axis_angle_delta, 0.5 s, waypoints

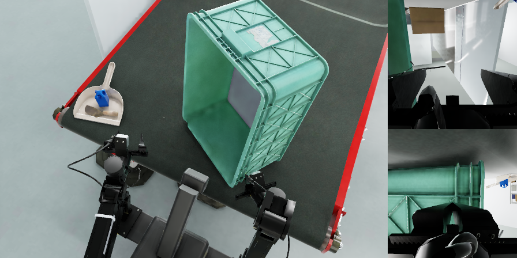R 333 -118 94, 63 72 -29, -74 67 6, 0. L 232 330 229, 95 32 -3, -32 95 -1, 84. Camera -254 -177 1329, 48 23 -85, 45 -89 0

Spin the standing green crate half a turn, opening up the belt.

right position: -0.6 0.9 -0.6; rotation: 0.08 0.86 -0.50 2.3
left position: 0.0 0.0 0.0; gripper: 8.5
